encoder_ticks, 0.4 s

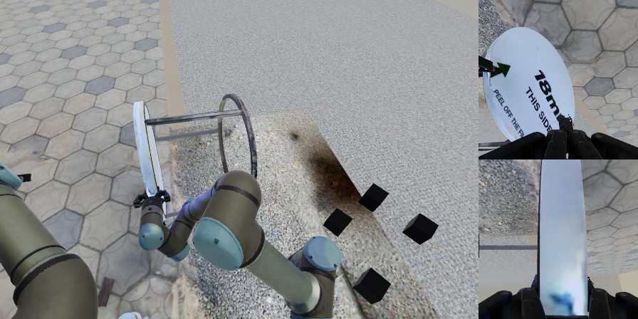R joints 127 -50 106 -200 -134 35, 590 132 443, 88 -20 -43, 27 96 11, 47. L joints 110 -74 76 -111 -133 64, 644 440 716, 46 -55 -70, 77 64 0, 1. Camera -69 118 1321, 53 -34 -77, -54 -84 0
3496,1478,3258,-228,520,2444,47,3304,1210,2911,783,540,2775,1

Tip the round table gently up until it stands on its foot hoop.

3499,1481,3263,-231,515,2447,45,3304,1210,2911,783,540,2775,0
